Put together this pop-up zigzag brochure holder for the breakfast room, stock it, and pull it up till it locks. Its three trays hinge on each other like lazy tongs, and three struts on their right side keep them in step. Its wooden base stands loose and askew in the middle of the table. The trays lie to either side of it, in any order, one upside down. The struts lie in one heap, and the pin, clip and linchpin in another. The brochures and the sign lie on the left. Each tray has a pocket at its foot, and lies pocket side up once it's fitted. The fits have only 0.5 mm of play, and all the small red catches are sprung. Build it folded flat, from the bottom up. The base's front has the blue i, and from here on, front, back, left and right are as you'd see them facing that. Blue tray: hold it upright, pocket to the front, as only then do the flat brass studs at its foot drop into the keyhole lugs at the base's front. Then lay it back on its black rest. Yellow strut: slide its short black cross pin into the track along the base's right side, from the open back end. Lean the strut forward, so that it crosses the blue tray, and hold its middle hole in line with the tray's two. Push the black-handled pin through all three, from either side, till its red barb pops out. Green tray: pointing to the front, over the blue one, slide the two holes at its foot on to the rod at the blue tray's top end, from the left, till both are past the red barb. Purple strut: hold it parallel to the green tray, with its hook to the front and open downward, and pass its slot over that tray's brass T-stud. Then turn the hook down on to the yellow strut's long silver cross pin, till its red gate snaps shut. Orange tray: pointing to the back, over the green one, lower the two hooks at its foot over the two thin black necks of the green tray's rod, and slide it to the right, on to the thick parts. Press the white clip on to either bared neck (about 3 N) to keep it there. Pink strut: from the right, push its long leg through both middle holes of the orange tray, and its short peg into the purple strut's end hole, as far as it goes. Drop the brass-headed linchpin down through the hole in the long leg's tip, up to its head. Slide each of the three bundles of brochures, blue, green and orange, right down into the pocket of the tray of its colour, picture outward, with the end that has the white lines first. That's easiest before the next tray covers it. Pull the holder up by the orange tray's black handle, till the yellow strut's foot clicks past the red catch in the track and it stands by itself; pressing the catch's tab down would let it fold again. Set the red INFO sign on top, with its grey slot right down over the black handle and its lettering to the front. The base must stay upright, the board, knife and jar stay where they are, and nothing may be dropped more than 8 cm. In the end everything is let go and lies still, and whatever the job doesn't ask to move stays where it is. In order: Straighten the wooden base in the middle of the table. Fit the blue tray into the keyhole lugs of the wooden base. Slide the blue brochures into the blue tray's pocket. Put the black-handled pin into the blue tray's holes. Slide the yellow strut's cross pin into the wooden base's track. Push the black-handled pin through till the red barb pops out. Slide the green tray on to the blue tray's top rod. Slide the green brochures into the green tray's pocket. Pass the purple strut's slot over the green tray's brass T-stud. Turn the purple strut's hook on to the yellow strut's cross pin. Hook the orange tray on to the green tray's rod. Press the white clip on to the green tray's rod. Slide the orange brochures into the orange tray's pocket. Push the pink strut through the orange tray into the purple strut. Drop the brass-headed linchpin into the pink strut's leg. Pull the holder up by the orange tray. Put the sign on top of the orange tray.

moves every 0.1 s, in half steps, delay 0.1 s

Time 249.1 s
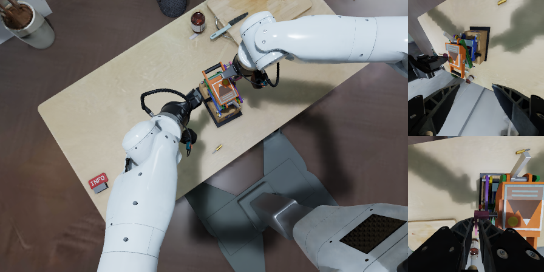C581 R525682330492598516412501452005e606603304 L486668304520574564424553463064e474584191

R491500496
R491500494
R491500494e489492495
R489500493e487492495
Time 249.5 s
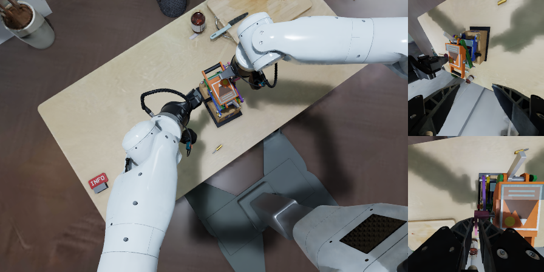C581 R523683329492598516412500452005e604603304 L486668304520574564424553463064e474584191

R500500500
R500500500
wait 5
R498498500
R496500499
R495500497
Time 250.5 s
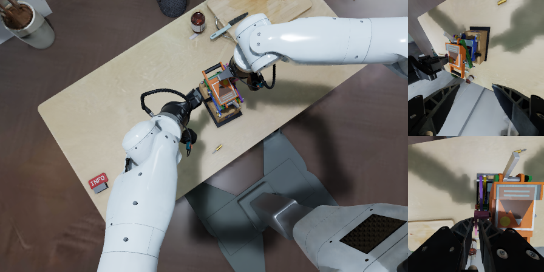C581 R522683328492598516412501452005e603602303 L486668304520574564424553463064e474584191

R495500497
R495500497
R495500497
R497500497
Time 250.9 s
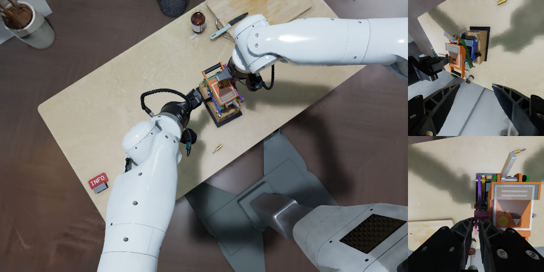C581 R522682328492598516412501452005e603602303 L486668304520574564424553463064e474584191

R497500497
R497500497
R497500497
R497500497
hold
R500500500
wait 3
R500500500500500500514
R500500500500500500508
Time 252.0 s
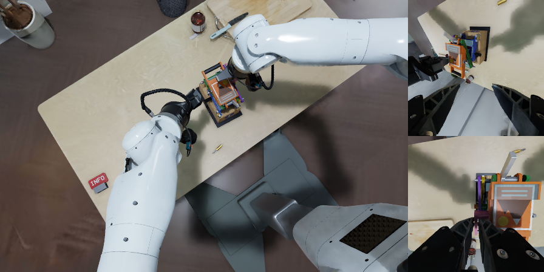C581 R521682328492598516412501452009e602602303 L486668304520574564424553463064e474584191

hold
hold
hold
hold
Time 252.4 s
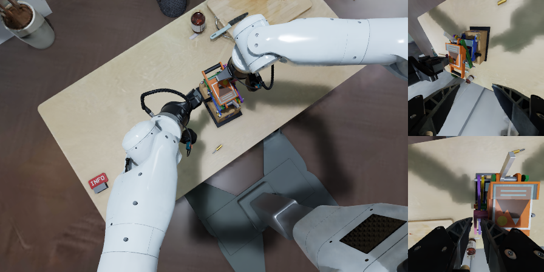C581 R521682328492598516412501452014e603602303 L486668304520574564424553463064e474584191

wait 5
R503476497 L504506493499508504476
R504452493 L510514486499514506476
R506438501499496514500 L515524479498522510486
R514440510497494528500 L521532472497530514500
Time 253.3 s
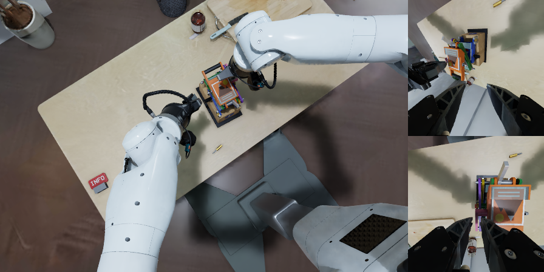C581 R522676327489598515413498451014e608600304 L488670302523575562418549470041e474584191

R527452523498494534500 L522536468494534515500
R529462525497492536500 L524534469494532515500
R534472529495490536500 L522534470496532516500
R534476531494490535500 L524534471495532513500
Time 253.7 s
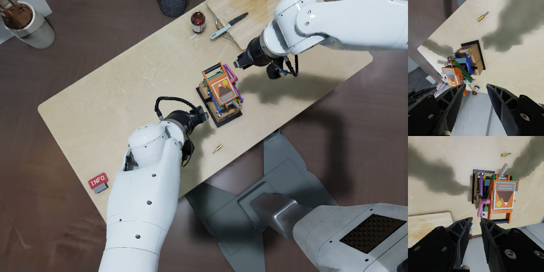C581 R528668333464592512419475446014e627600306 L492676296527580554408538490040e474584193

R536480531494492535500 L524536471495532513500
R535480533495494536500 L524534471494532515500
R532484528494494532500 L524534469494532515500
R529486525496494526500 L524534469496534516500e500506510
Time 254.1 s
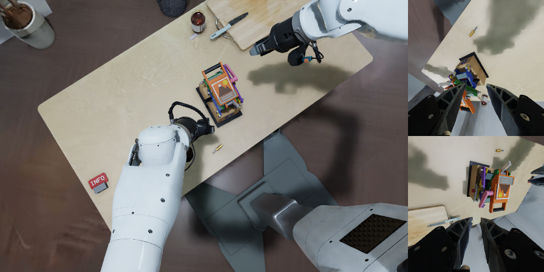C581 R534664338444582507430457443014e643604304 L496682291530584546405529508040e475584195

R522488522497496520500 L522534470497534514500e499506512
R518490519498498516500 L525532471495532513500
R508494508498498510500 L523532473494532515500
R503498505 L525534471495534513500
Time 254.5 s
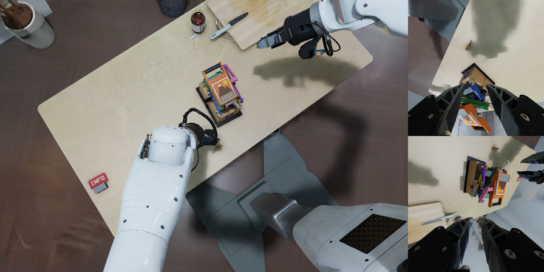C581 R538662342433574503438447442014e651607302 L500689285530588536407519531040e475584198

L524534471497534514500
L524534469496532516500
L524534469494532515500
L524536471494534515500
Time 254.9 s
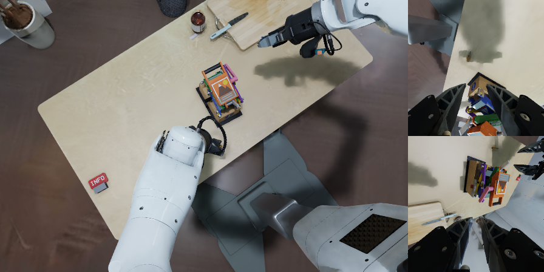C581 R538662342433574503439446442014e651608302 L504696279527593526416509554040e477583204

L524536471494534515500
L523534473495530513500
L517522481496520507500
L512518484499516506500
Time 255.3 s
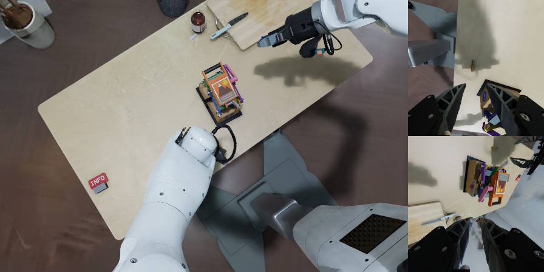C581 R538662342433574503439446442014e651608302 L508701275523596519427504569040e480582209

L510518486498516508500
L512518486496514507500
L508516494499508504500
Re500488500 L505516497
